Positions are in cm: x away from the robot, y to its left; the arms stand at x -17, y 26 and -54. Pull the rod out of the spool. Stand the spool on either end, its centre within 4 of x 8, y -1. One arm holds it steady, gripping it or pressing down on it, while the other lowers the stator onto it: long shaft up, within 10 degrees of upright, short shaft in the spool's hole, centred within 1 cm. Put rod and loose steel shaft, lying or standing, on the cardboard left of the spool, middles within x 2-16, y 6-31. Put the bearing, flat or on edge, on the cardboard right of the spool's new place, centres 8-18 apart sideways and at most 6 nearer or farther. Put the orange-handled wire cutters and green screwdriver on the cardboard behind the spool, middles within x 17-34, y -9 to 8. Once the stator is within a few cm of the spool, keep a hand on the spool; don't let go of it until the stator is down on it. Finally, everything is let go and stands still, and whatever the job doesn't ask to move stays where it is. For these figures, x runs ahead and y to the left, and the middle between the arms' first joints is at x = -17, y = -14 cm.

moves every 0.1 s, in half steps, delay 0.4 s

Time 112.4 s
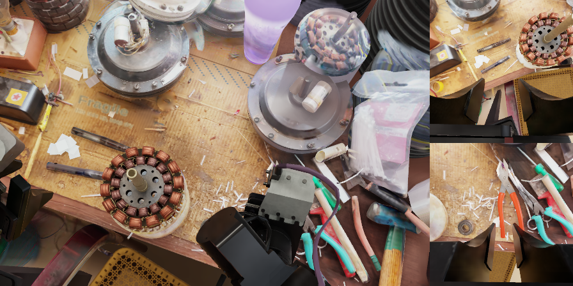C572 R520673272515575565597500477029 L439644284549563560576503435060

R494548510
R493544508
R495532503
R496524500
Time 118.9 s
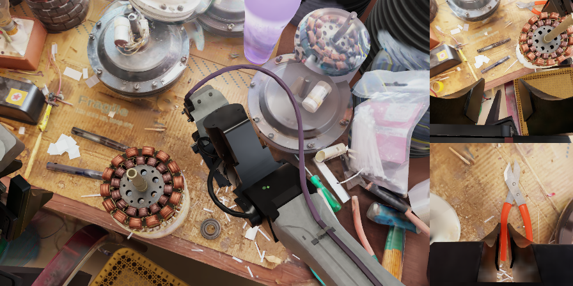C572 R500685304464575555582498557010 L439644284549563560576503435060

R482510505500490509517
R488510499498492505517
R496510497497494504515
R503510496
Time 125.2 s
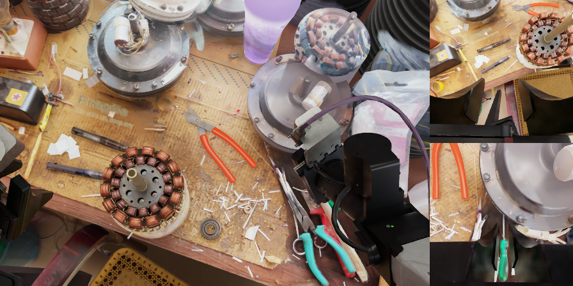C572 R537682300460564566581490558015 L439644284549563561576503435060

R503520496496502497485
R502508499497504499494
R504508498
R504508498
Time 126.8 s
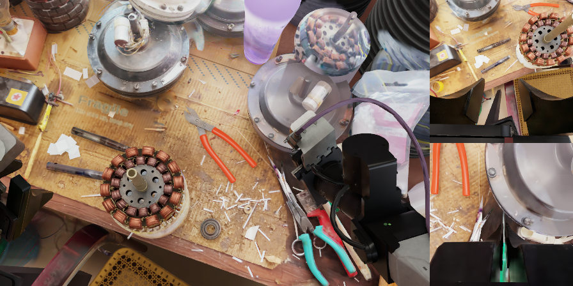C572 R536685299456564563577490564002 L439644284549563561576503435060

R499394494509490504499
R495408503512490505499
R495418507512490505499
R495426507513490507499
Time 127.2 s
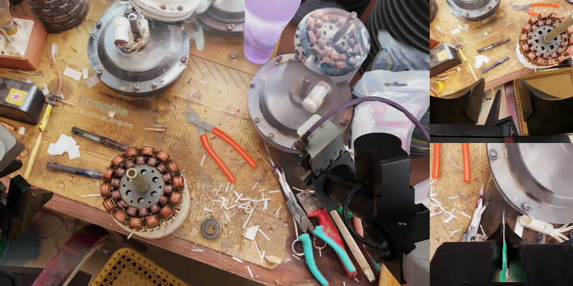C572 R540683295457569557575492566002 L439644284549563561576503435060

R494426510514490506499
R493426513517490507499
R494424514517490507499
R494430514517492507499
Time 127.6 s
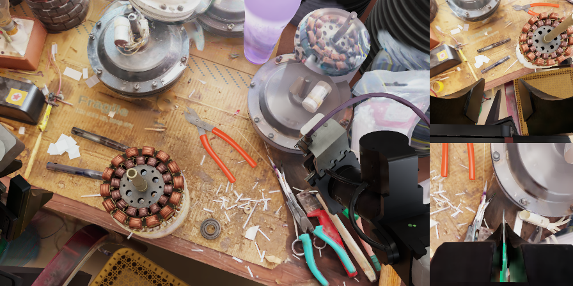C572 R540680293457571556574493566002 L439644284549563561576503435060

R496446514512494505499
R497474506505496502499
hold
R502512495
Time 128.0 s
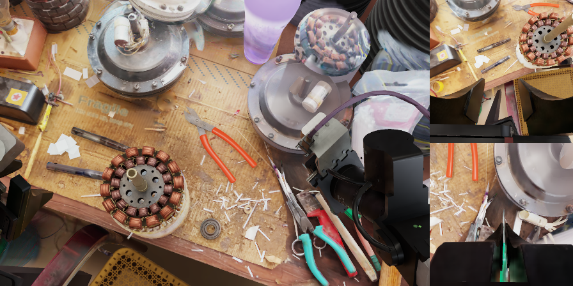C572 R540676294455569557573492568002 L439644284549563561576503435060

R502512495
R501510497
R501510497
R501510497
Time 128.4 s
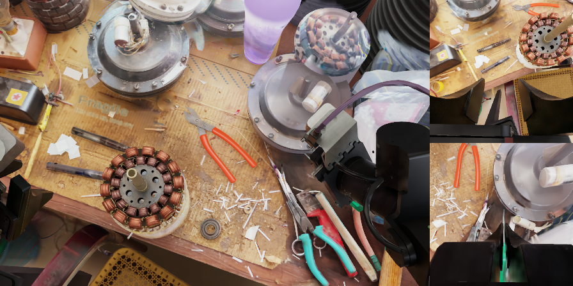C572 R539669296452565559571490569002 L439644284549563561576503435060

R501508497
R501508497
R501508497
R501508497
R479506502504502498499
R458502507508502498499
R436498516515506494499
R416494525521508493499
R414492535526512493499
R419492552525516496499
R426484569528518496499
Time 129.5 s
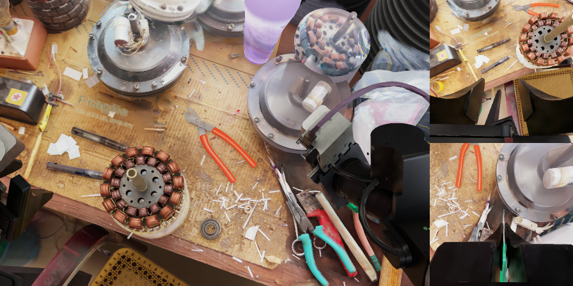C572 R537669295452565559570488570002 L439644284549563561576503435060

R425476581529520498499
R446478565524518498499
R449486566519516501499
R450494572514514501499
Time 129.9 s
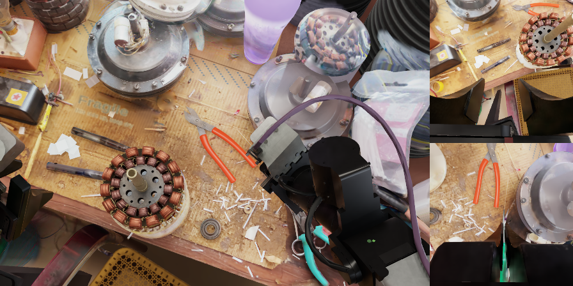C572 R522671295454563562568480571002 L439644284549563561576503435060

R439498585514514501499
R452502562510512501499
R455512556504510500499
R457518559502508499499
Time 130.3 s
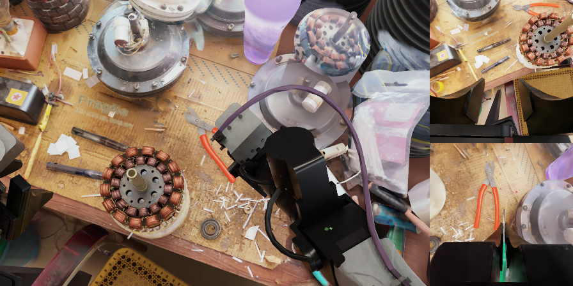C572 R512669304457558569570473566002 L439644284549563561576503435060

R449522575502508499499
R464528551499508498499
R464538547496508497499
R461542550494508497499
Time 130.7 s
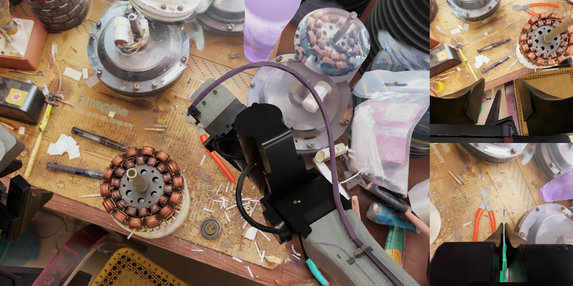C572 R505669312458555572571470564002 L439644284549563561576503435060

R460534553497508499499
R479552545496508497499
R497566536493508495499
R504572537494508497499
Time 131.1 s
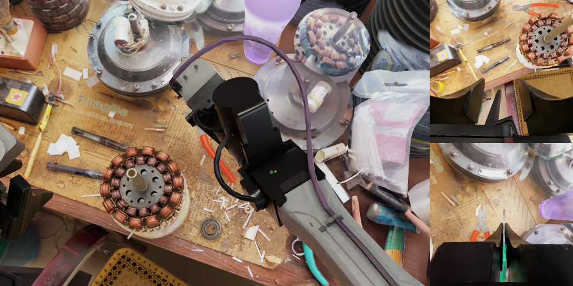C572 R497670325458553574571469563002 L439644284549563561576503435060

R511576533494508497499
R514574522495508496499
R517564518496506497499
R515542515499506498499
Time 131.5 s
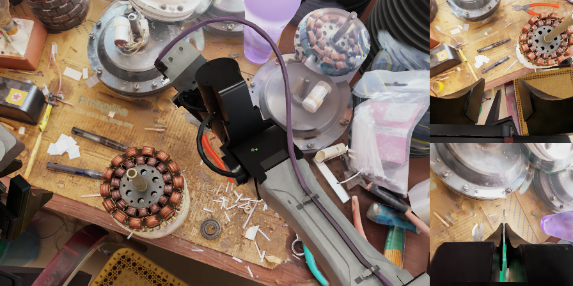C572 R492674333458552574572469563002 L439644284549563561576503435060

R509524513
R507522512
R507522512
R505522513503506501515
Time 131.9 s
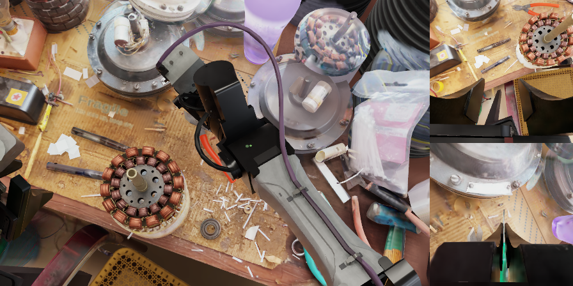C572 R493683334459555573572470563002 L439644284549563561576503435060

R505522513503506501515
R506520511503504501512
R505512509
R507514505
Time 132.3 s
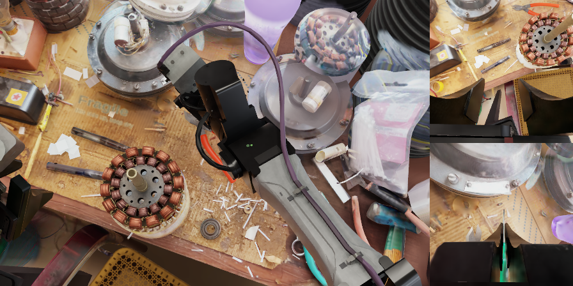C572 R493683334459555573572470563003 L439644284549563561576503435060

R505514502
R502496492
R498478483
R501452468493502499500
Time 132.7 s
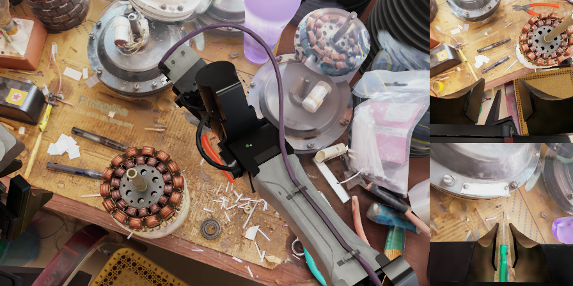C572 R493684336459554574572470562016 L439644284549563561576503435060

R504424452492500502500
R526404427483504507514
R541380408478506514514
R527382428486504517522
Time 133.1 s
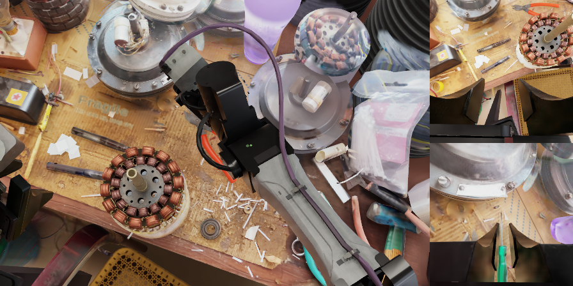C572 R493684336460553575573469561016 L439644284549563561576503435060

R518374436489502522514
R518384436490502524508
R524406421483502523500
R516414432485500519500
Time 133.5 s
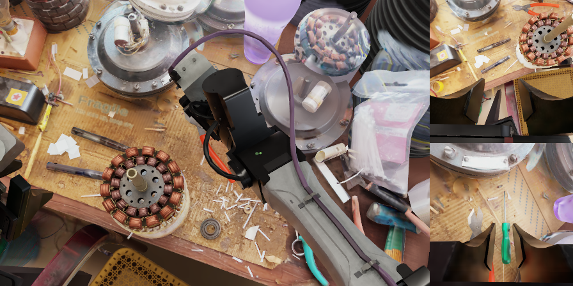C572 R499681327464561570575475561032 L439644284549563561576503435060

R506412440490498519513
R504416444492496518513
R506424440489496517508
R506424444491496516500
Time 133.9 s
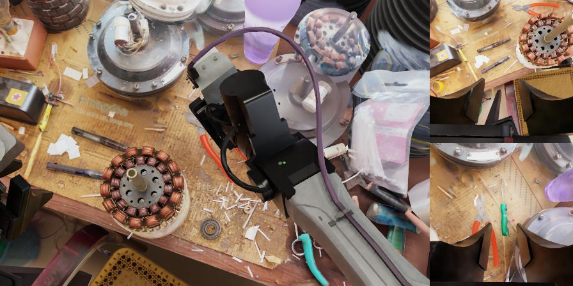C572 R503672319463563568580484558042 L439644284549563561576503435060

R505424450492496515500
R502428453494494514500
R501432456496494514500
R501436456495494512500
